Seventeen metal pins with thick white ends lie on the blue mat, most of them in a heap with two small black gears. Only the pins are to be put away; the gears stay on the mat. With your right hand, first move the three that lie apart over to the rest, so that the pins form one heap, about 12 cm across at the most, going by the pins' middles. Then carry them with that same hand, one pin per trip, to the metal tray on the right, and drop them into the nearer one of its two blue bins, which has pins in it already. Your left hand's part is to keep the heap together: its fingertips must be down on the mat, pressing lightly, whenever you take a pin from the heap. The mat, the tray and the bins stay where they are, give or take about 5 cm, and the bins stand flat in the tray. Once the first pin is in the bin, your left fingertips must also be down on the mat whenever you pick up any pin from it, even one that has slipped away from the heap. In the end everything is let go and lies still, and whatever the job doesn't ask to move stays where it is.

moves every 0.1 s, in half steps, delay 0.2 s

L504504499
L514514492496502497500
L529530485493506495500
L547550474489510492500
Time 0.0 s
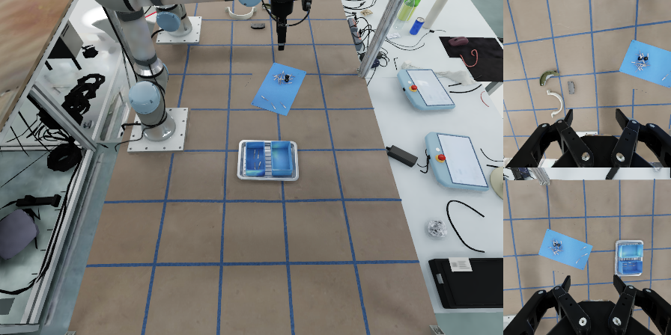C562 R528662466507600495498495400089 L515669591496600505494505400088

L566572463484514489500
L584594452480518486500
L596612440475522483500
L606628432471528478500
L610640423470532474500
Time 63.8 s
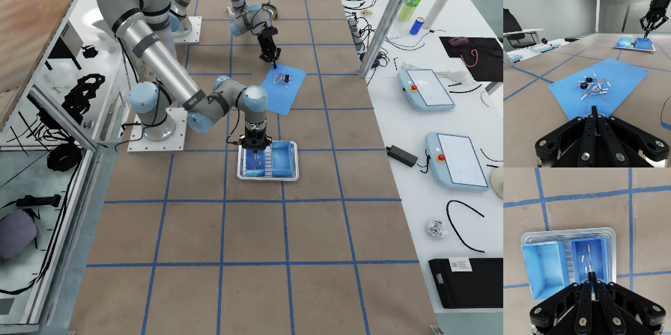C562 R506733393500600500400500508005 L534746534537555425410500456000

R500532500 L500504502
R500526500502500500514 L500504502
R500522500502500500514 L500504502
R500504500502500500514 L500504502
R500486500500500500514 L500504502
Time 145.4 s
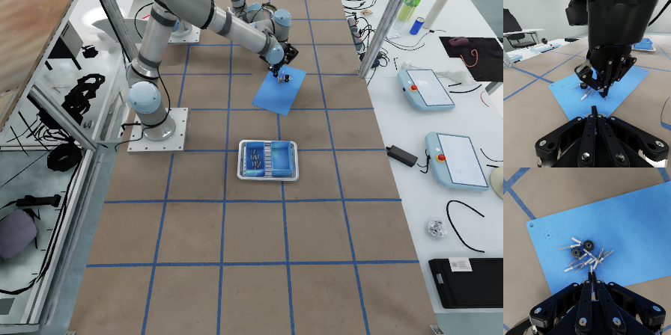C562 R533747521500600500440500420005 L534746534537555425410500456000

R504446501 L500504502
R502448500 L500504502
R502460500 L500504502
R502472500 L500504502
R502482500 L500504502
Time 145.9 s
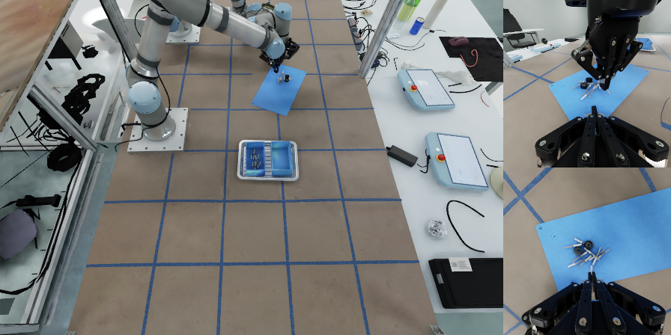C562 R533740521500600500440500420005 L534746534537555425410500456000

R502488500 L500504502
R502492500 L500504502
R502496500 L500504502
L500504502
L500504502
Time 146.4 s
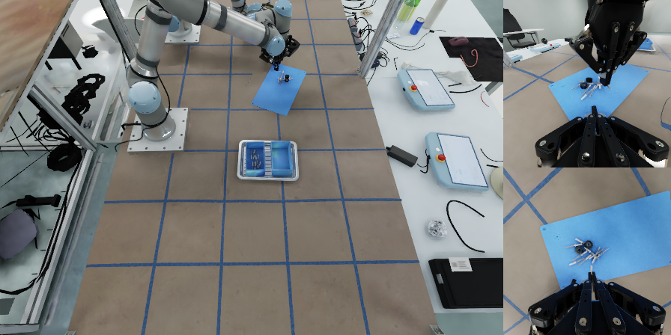C562 R533737521500600500440500420005 L534746534537555425410500456000

L500504502
L500504502
L500504502
L500504502
L500504502
L500504502
L500504502
R503502484500502502496 L500504502
R515496442500510502496 L500504502
R527490375500520502496 L500504502
R535484297500534500496 L500504502
R536474224500546500496 L500504502
R527478265500540500496 L500504502
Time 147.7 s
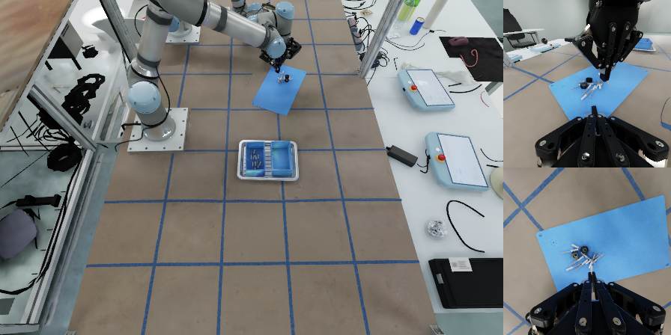C562 R535737512499600500436499423005 L534746534537555425410500456000

R511476221500548500496 L500504502
R501482293500536500496 L500504502
R482480245500546500496 L500504502
R453480203500554498496 L500504502
R456484254500546498496 L500504502
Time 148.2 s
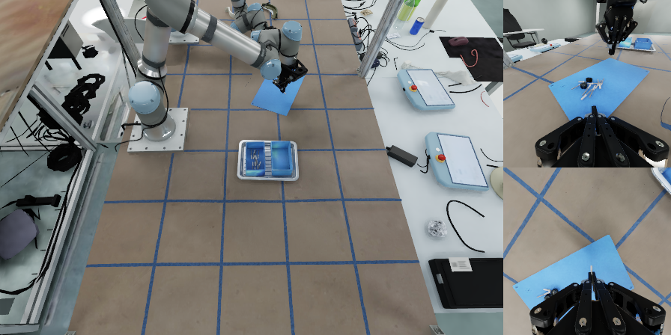C562 R538735474499600500421499439005 L534746534537555425410500456000

R426484226500554498496 L500504502
R439488302500540500496 L500504502
R411490278500548500496 L500504502
R388492270500552500496 L500504502
R404494316500542500496 L500504502
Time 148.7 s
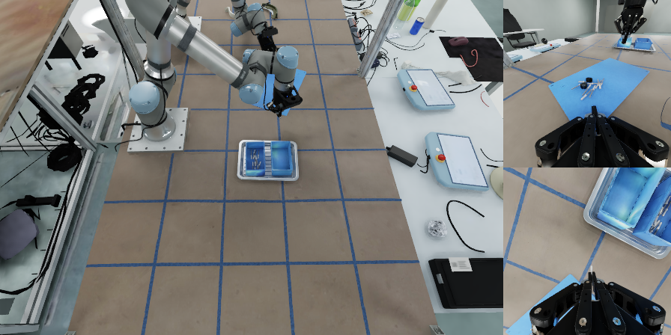C562 R530733436499600500408499461005 L534746534537555425410500456000

R387496317500546498496 L500504502
R384498336500544498496 L500504502
R386498355500542498496 L500504502
R405498387498534498496 L500504502
R434498425498522500496 L500504502
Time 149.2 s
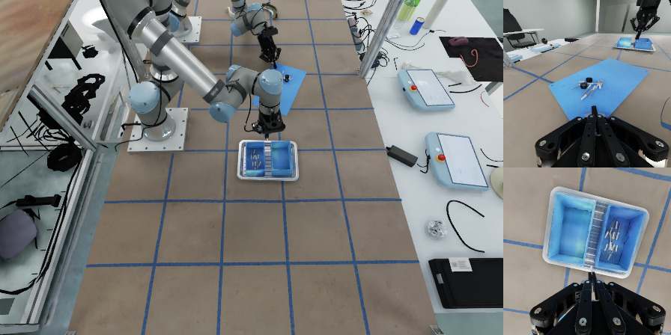C562 R514732407499600500401499484005 L534746534537555425410500456000

R459498458500514500496 L500504502
R480498478500506500496 L500504502
R490498490 L500504502
R495498495 L500504502
R496498497 L500504502
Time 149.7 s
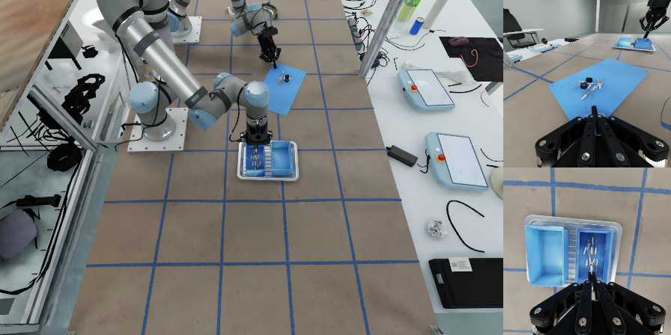C562 R506732398500600500400500493005 L534746534537555425410500456000

L500504502
L500504502
L500504502
L500504502
L500504502
L500504502
L500504502
L500504502
R502512502 L500504502
R502522502 L500504502
R502532500 L500504502
R502538500 L500504502
R500538500 L500504502
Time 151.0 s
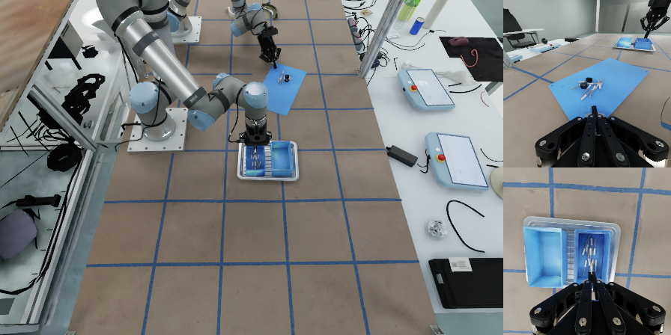C562 R506733397500600500400500494005 L534746534537555425410500456000

R500534500 L500504502
R500528502500500500514 L500504502
R500522502500500500514 L500504502
R500502502500500500514 L500504502
R500486500500500500514 L500504502
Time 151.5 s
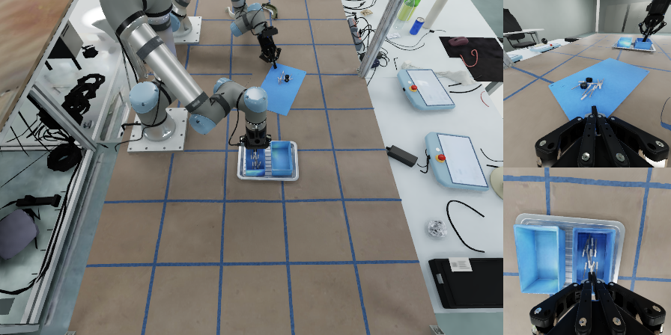C562 R506738397500600500400500494005 L534746534537555425410500456000

R500472500 L500504502
R502460500 L500504502
R502454498 L500504502
R502464500 L500504502
R502474500 L500504502
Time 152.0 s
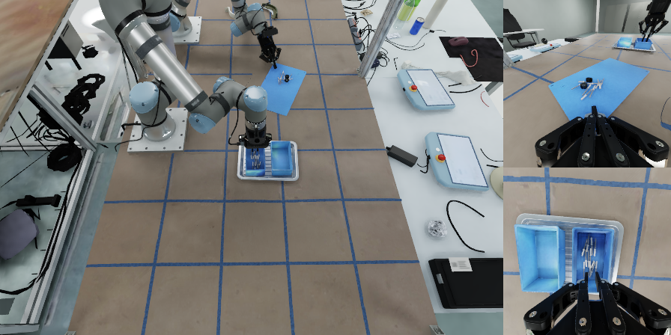C562 R505735398500600500400500494019 L534746534537555425410500456000

R502486500 L500504502
R502492498 L500504502
R502496498 L500504502
L500504502
L500504502
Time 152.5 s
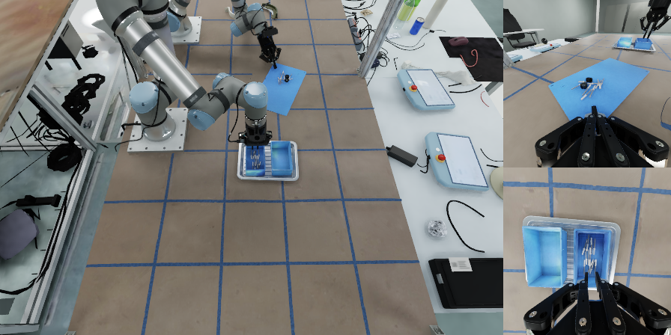C562 R505732398500600500400500494019 L534746534537555425410500456000

L500504502
L500504502
L500504502
L500504502
L500504502
L500504502
R505500505 L500504502
R523500518500502500500 L500504502
R547498541500504500500 L500504502
R578498571500508500500 L500504502
R609500605500510502500 L500504502
R634500645500514502500 L500504502
R651504686500516502500 L500504502
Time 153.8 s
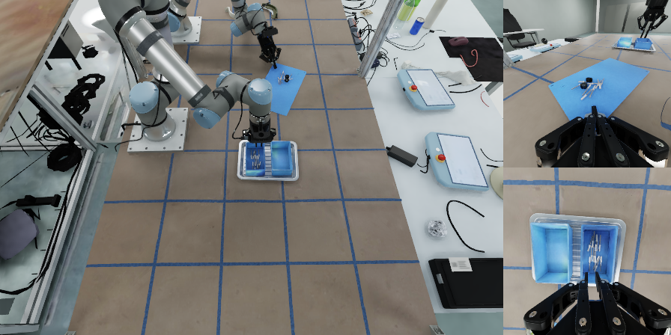C562 R512731403500600500400500496019 L534746534537555425410500456000

R661508729500518502500 L500504502
R624508689500514500500 L500504502
R620512721500516500500 L500504502
R610518754500516500500 L500504502
R584516709500512500500 L500504502
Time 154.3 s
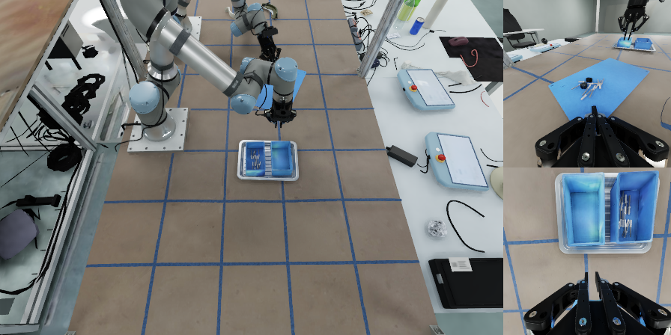C562 R532732428500600500400500503019 L534746534537555425410500456000

R576522748500514502500 L500504502
R562526780500516502500 L500504502
R546522728500512502500 L500504502
R532528760500514500500 L500504502
R514532779500514500500 L500504502
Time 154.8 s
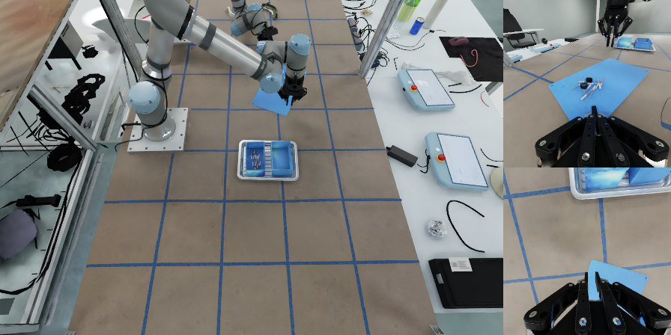C562 R547734468500600500401500511019 L534746534537555425410500456000

R506526723500512500500 L500504502
R490530740500512500500 L500504502
R477530736500512500500 L500504502
R465532734500512500500 L500504502
R461530710500510500500 L500504502
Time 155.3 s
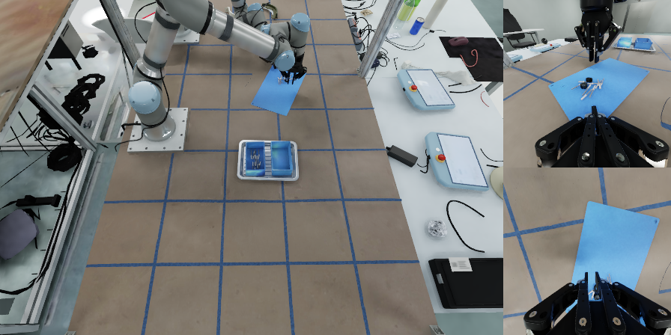C562 R549738504500600500402500518019 L534746534537555425410500456000

R464526664500508500500 L500504502
R474518607 L500504502
R483512562 L500504502
R490508533 L500504502
R495506515 L500504502
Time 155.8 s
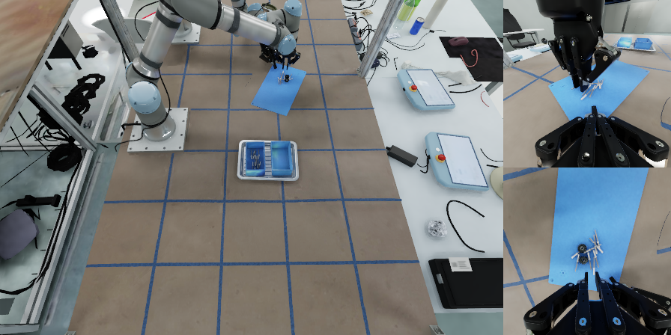C562 R545741529500600501402500522019 L534746534537555425410500456000

R497506508 L500504502
R497506504 L500504502
R498506502 L500504502
R498504500 L500504502
R498504500 L500504502
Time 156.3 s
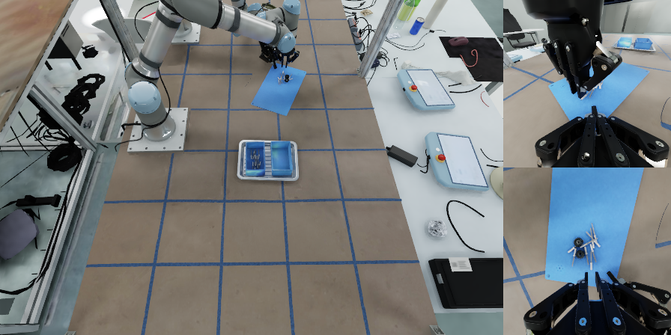C562 R544742532500600500403500522019 L534746534537555425410500456000

R498504500 L500504502
L500504502
L500504502
L500504502
L500504502
L500504502
L500504502
L500504502
L500504502
L500504502
R502506500500500500495 L500504502
R502514500500500500495 L500504502
R500526500500500500495 L500504502
R500536500 L500504502
R500536500 L500504502
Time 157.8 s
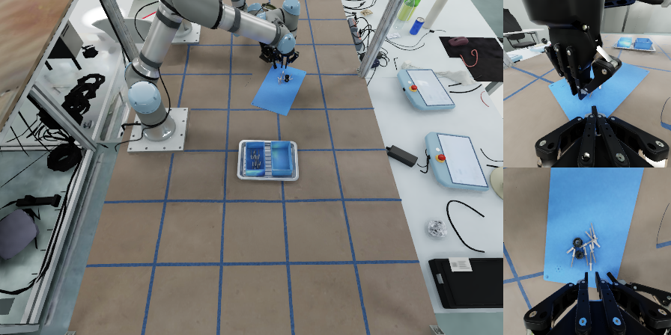C562 R544743531500600500403500522016 L534746534537555425410500456000

R500530500 L500504502
R500524500 L500504502
R500516500 L500504502
R500510500 L500504502
R500506500 L500504502
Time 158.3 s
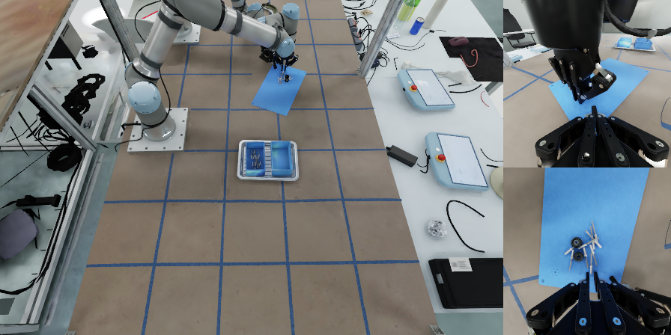C562 R544747532500600500403500522013 L534746534537555425410500456000

L500504502
R500502498500500500487 L500504502
R500500498500500500487 L500504502
R500500500500500500487 L500504502
L500504502
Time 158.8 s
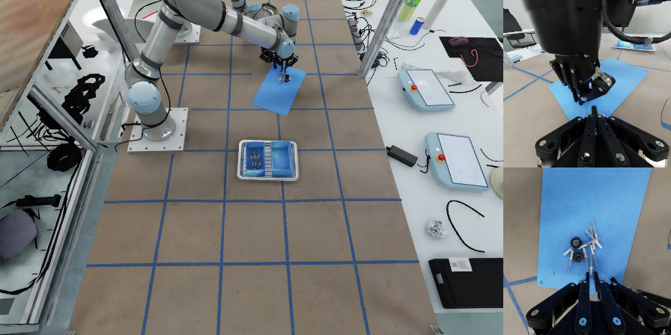C562 R544748532500600500403500522013 L534746534537555425410500456000

L500504502
L500504502
L500504502
L500504502
L500504502
L500504502
L500504502
L500504502
R500498500 L500504502
R500490500 L500504502
R500482500 L500504502
R502470500 L500504502
R502458500 L500504502
R504450501 L500504502
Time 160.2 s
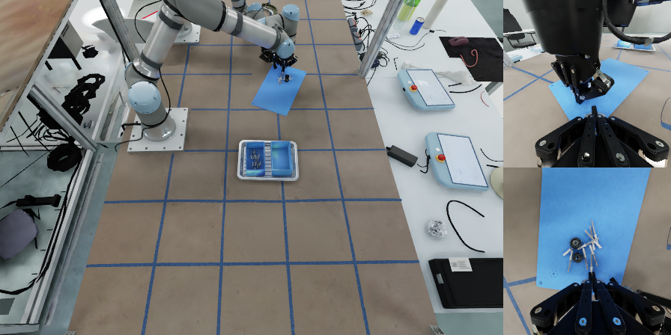C562 R543748531499600500403499522004 L534746534537555425410500456000

R502446500 L500504502
R502444500 L500504502
R502448500 L500504502
R502460500 L500504502
R502472500 L500504502
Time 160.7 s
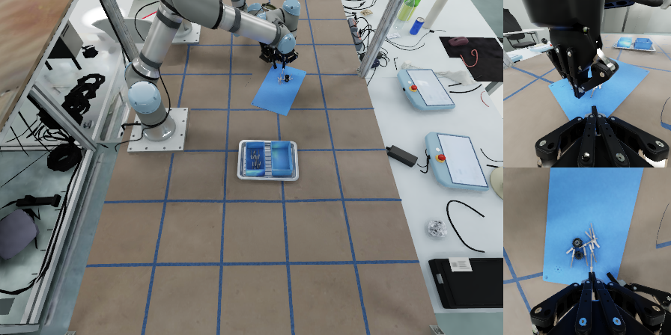C562 R543742531499600500403499522004 L534746534537555425410500456000

R502482500 L500504502
R502488500 L500504502
R502492500 L500504502
R502496500 L500504502
L500504502
